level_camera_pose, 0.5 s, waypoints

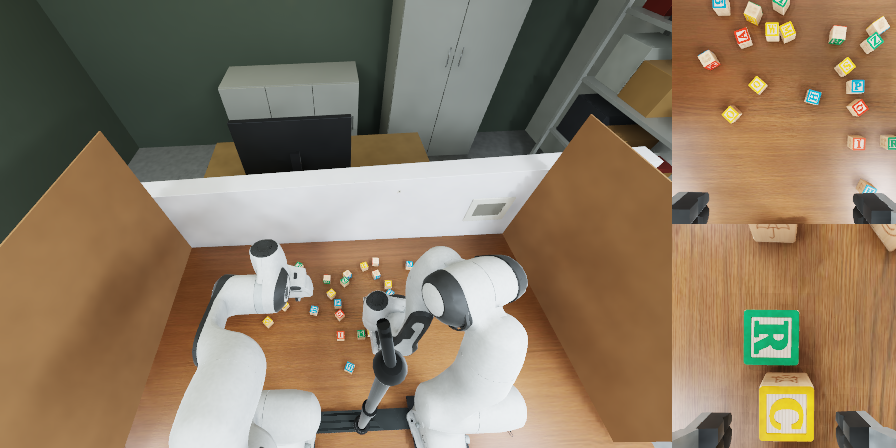R 116 1125 356, 2 100 -1, -6 1 100, 56. L -196 852 374, 0 100 -4, 100 0 3, 78. Camera 1166, -2 78 63, 100 3 0
R529781339502600499494501600056 L451713344500600496600500503078

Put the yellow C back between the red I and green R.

R527787339500600499494501600058
